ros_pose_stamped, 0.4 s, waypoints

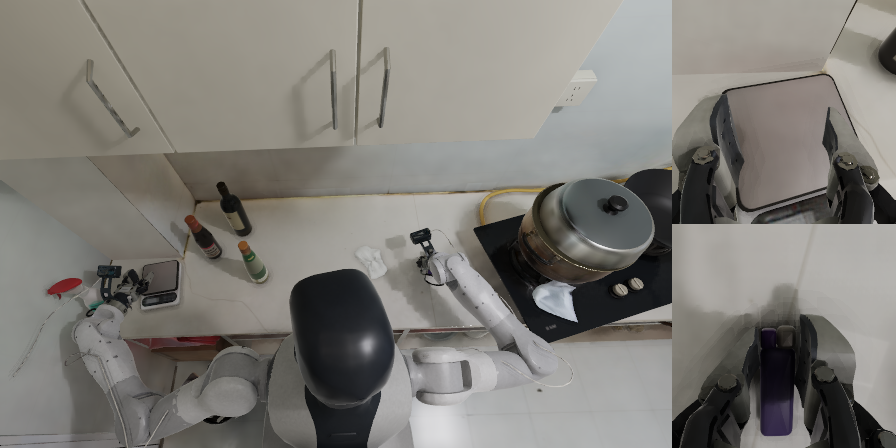R 433 -333 16, 53 7 -85, 27 -96 9, 23. L 380 666 96, 91 -16 -39, -11 -98 16, 57. Camera -102 -12 1220, 50 0 -86, -3 -100 -2
right_pose: {position: {x: 0.4335, y: -0.3327, z: 0.0157}, orientation: {x: 0.950, y: 0.143, z: 0.278, w: 0.005}}
right_gripper: {position: 0.0230}
left_pose: {position: {x: 0.3801, y: 0.6660, z: 0.0964}, orientation: {x: 0.834, y: -0.001, z: 0.543, w: 0.095}}
left_gripper: {position: 0.0566}

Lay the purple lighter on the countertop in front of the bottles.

right_pose: {position: {x: 0.4335, y: -0.3328, z: 0.0157}, orientation: {x: 0.950, y: 0.143, z: 0.278, w: 0.004}}
right_gripper: {position: 0.0000}
left_pose: {position: {x: 0.3832, y: 0.6771, z: 0.0955}, orientation: {x: 0.836, y: 0.000, z: 0.542, w: 0.082}}
left_gripper: {position: 0.0554}
